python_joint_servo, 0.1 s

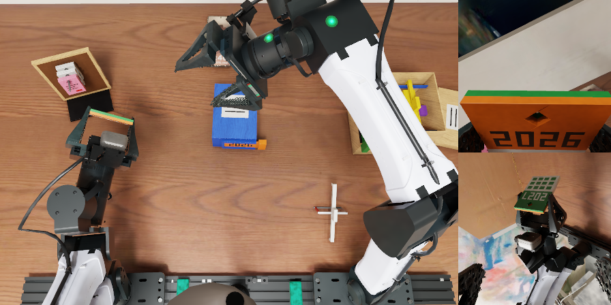R joints 28 106 117 -70 -54 50, 307 66 353, -10 85 -52, -19 -53 -83, 93. L joints 4 51 3 56 15 22, 297 238 243, 98 -17 12, -10 -90 -42, 74. Camera 3 20 883, 34 0 -94, 0 -100 0
right.servo_j([0.484, 1.851, 2.045, -1.227, -0.936, 0.873])
right.gripper.move(0.093)
left.servo_j([0.076, 0.882, 0.050, 0.972, 0.266, 0.392])
left.gripper.move(0.074)

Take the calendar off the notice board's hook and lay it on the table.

right.servo_j([0.513, 1.887, 2.080, -1.216, -1.043, 0.988])
left.servo_j([0.046, 0.723, 0.140, 0.799, 0.413, 0.542])
left.gripper.move(0.032)
